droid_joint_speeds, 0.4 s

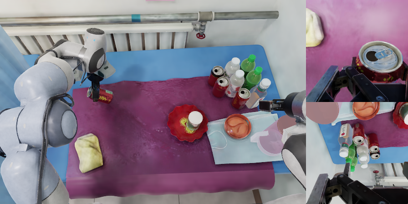R joints 18 -68 -23 -158 -27 121 12, 350 -361 403, 49 0 -87, 0 100 0, 88. L joints 18 33 -24 -99 23 109 66, 576 315 99, -30 20 -93, 95 15 -28, 65. Camera 1 42 1142, 45 0 -89, -4 -100 -2

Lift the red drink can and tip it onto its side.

[0.00, 0.00, 0.00, 0.00, 0.00, 0.00, 0.00, 0.00, 0.37, 0.01, -0.23, -0.21, -0.40, 0.45, 0.63, 0.28]
